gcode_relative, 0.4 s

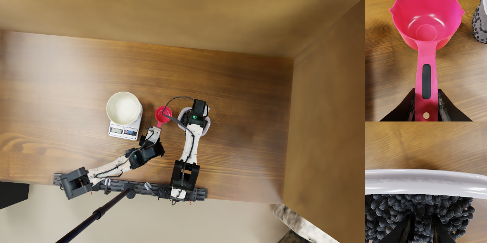R 366 -308 47, 6 -7 -100, -38 -92 4, 15. L 289 -110 61, 63 -17 -76, -28 -96 -2, 20. Camera 271 -250 1342, 7 1 -100, 10 -99 0

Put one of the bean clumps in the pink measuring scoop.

T1 G91 G1 X0.1 Y-0.6 Z-9.2 A0.1 B1.1 C0.1 S15.1
T2 G91 G1 X0.0 Y0.0 Z0.0 A0.0 B0.0 C0.0 S0.0
